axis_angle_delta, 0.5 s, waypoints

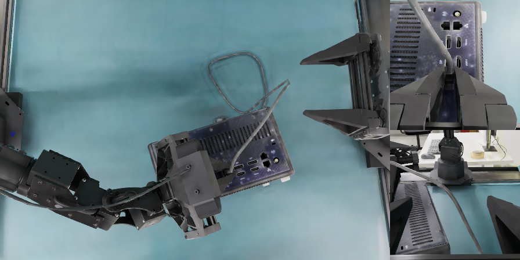R 2 -181 303, 1 100 2, 100 -1 1, 71. L -113 -56 226, 26 -78 -57, -95 -30 -3, 8. Camera -167 -1 808, 21 -1 -98, -2 -100 0

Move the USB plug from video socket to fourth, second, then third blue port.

right position: 0.0 0.0 0.0; rotation: -0.98 0.18 -0.06 0.1
left position: 0.1 0.1 -0.3; rotation: -0.77 0.61 -0.19 1.6; gripper: 0.0
